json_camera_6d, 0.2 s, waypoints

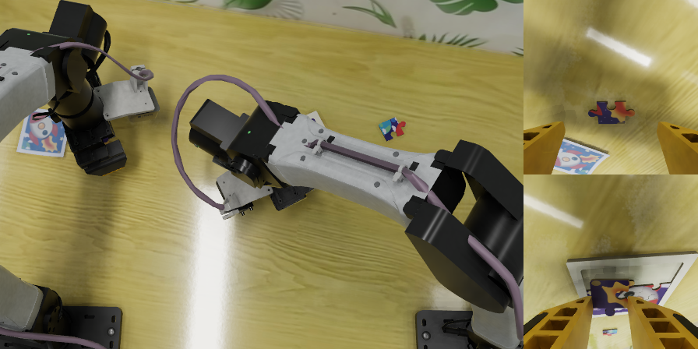R 46 -6 857, 22 5 97, -44 -89 15, 29. L -243 -61 878, 2 28 96, 39 88 -27, 84. Camera 857, -2 -27 -96
{"right": {"position": [0.046, -0.006, 0.857], "rotation": [-0.872, 0.458, 0.174, -0.436, -0.887, 0.149], "gripper": 0.029}, "left": {"position": [-0.243, -0.061, 0.878], "rotation": [0.919, -0.383, 0.092, 0.393, 0.879, -0.269], "gripper": 0.084}}

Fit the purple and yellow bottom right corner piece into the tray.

{"right": {"position": [0.052, 0.001, 0.864], "rotation": [-0.871, 0.458, 0.179, -0.433, -0.887, 0.161], "gripper": 0.022}, "left": {"position": [-0.243, -0.061, 0.878], "rotation": [0.919, -0.385, 0.092, 0.395, 0.879, -0.268], "gripper": 0.084}}
